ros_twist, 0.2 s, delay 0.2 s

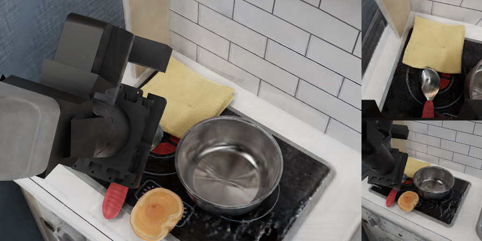R 334 93 14, 54 14 -83, 26 -97 0, 41. Camera 102 -170 596, 46 34 -82, 60 -80 0

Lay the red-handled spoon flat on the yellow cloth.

twist: {linear: {x: 0.000, y: 0.000, z: 0.000}, angular: {x: 0.00, y: 0.00, z: 0.00}}
gripper: {position: 0.041}
